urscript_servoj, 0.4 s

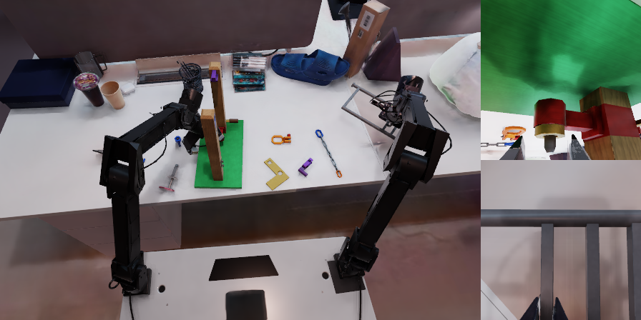R joints -30 116 93 -32 4 16, 458 -559 79, 43 -35 -83, -70 -72 -6, 8. L joints -23 122 96 -37 22 -141, 457 50 64, 24 -52 -82, 91 41 0, 29. Camera -145 8 863, 52 -3 -85, -8 -100 -2
servoj([-0.5174, 2.0304, 1.6312, -0.5556, 0.0783, 0.2794]) # right
rq_move(232) # right
servoj([-0.3931, 2.1284, 1.6832, -0.6419, 0.3822, -2.4562]) # left
rq_move(171) # left

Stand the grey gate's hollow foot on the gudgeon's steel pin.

servoj([-0.3286, 1.9871, 1.4942, -0.2623, -0.0555, 0.5205]) # right
rq_move(255) # right
servoj([-0.3480, 2.0439, 1.6617, -0.7076, 0.4108, -2.3261]) # left
rq_move(173) # left
